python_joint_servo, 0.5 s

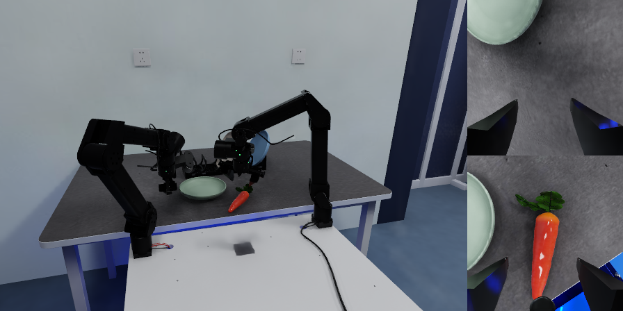R joints 69 95 68 -62 30 105, 188 -64 108, 45 -16 -88, -57 -81 -15, 67. L joints -35 61 41 -46 -15 61, 222 208 104, 47 -2 -88, -88 4 -47, 51. Camera -829 246 594, 91 -25 -34, -26 -96 0
right.servo_j([1.205, 1.653, 1.182, -1.075, 0.515, 1.830])
right.gripper.move(0.067)
left.servo_j([-0.605, 1.061, 0.719, -0.803, -0.262, 1.071])
left.gripper.move(0.051)

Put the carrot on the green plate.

right.servo_j([1.146, 1.884, 1.390, -1.191, 0.339, 1.897])
right.gripper.move(0.063)
left.servo_j([-0.323, 0.917, 0.700, -0.881, -0.122, 1.357])
left.gripper.move(0.054)
